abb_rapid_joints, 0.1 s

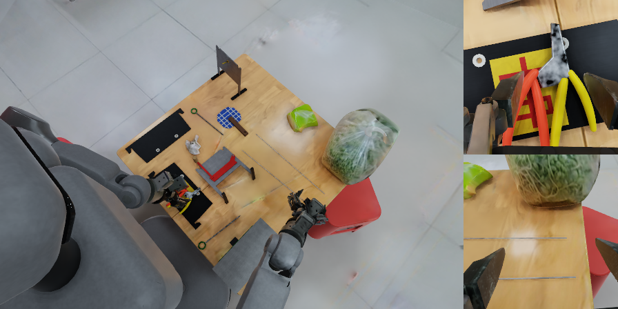R joints -67 65 16 101 29 -33 12, 544 -201 127, 80 13 -58, 15 -99 0, 88. L joints 65 -37 33 -124 -68 22 -57, 227 144 43, 42 -9 -90, -21 -98 1, 59. Camera 171 -177 1111, 26 28 -93, 73 -68 0
T_ROB_R: MoveAbsJ [-66.6,65.4,16.1,101.5,29.0,-32.7,12.4], vmax, fine, tool0;
T_ROB_R: g_MoveTo 88.2;
T_ROB_L: MoveAbsJ [64.8,-37.1,33.3,-124.0,-67.6,22.0,-57.3], vmax, fine, tool0;
T_ROB_L: g_MoveTo 58.6;

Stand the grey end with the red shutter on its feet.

T_ROB_L: MoveAbsJ [64.7,-36.8,33.2,-124.1,-67.2,21.7,-57.1], vmax, fine, tool0;
T_ROB_L: g_MoveTo 52.9;
